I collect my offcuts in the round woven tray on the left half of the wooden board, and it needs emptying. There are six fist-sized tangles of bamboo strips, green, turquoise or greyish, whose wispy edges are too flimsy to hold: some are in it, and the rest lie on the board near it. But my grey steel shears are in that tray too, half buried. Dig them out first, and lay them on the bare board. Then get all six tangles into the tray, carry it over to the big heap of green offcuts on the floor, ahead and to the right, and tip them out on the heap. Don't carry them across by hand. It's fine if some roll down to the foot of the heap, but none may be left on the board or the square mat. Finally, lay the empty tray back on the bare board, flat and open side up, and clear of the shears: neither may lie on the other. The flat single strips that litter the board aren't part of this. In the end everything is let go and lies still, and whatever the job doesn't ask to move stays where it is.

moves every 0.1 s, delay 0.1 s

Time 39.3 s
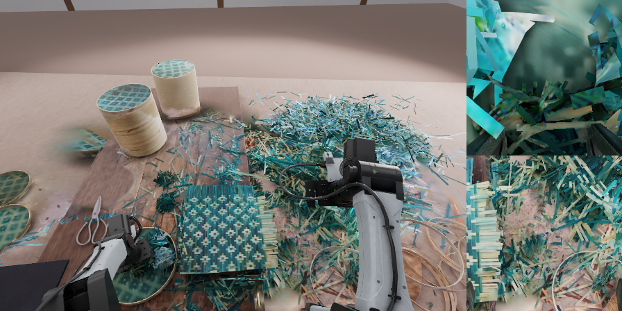C544 R560632345491590543600508503098 L416702323493596527586492550059

L499496504
L499497503
L500498501
hold
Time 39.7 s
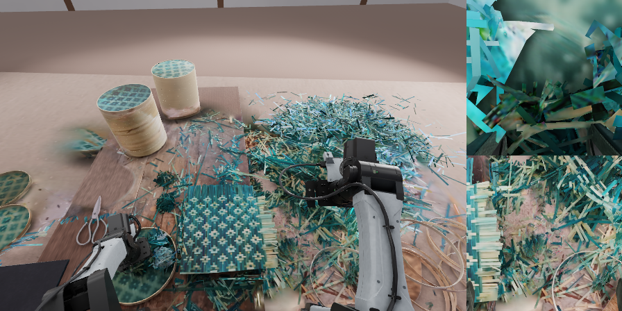C544 R560632345491590543600508503098 L416702324493596528586492550059

hold
hold
L501500499500500500516
L500500499500500500516
L500500499500500500510
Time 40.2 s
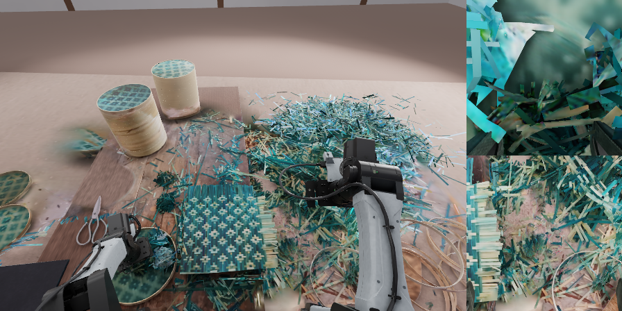C544 R560632345491590543600508503098 L416701324493596528586492550069

hold
hold
hold
L502479495
L504457491
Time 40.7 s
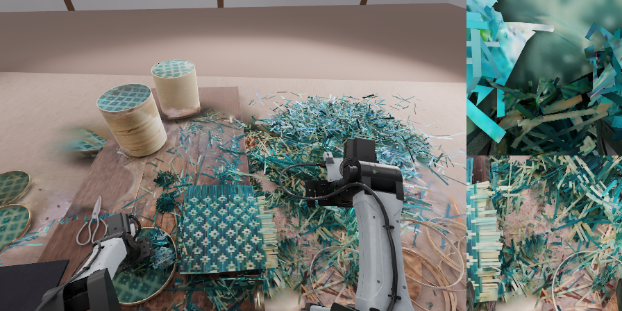C544 R560632345491590543600508503098 L416701324493596528586492550073

L508445501500503501524
L511448509498505500524
L514475517494507498513
L515495524492508498500
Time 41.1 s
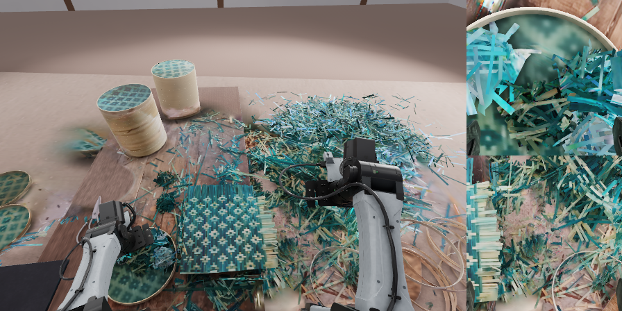C544 R560632345491590543600508503098 L416683328491593535588491547097

L513507529492508498500
L510507536495508500500
L506503541497508501500
L505501544499508502500
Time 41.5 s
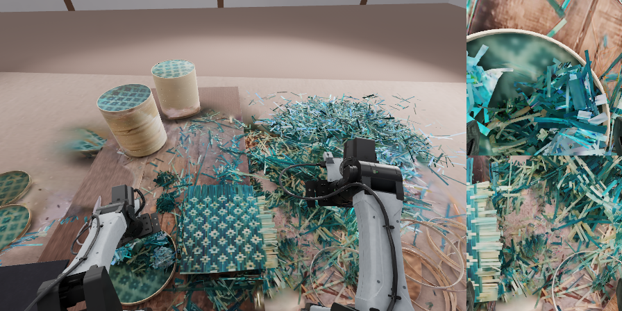C544 R560632345491590543600508503098 L420683338497596529591491540097

L504501546499509502500
L505502545500510502500
L506503545499510503500
L507507544499511503500
